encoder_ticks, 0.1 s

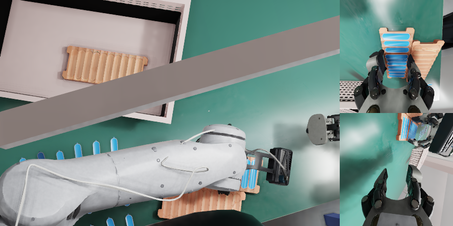R joints -75 -13 40 -80 -142 28 -53, 272 -334 76, 13 80 -59, 10 58 81, 52. L joints 19 -102 21 -68 32 -20 -54, 237 -152 29, -6 -16 -98, -93 37 0, 56. Camera 205 -17 1186, 15 -4 -99, -23 -97 0
1197,1899,2504,1140,435,2371,1444,52,2267,883,2288,1270,2411,1822,1432,56

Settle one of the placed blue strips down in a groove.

1197,1899,2504,1140,435,2371,1444,52,2272,877,2293,1278,2416,1823,1434,52
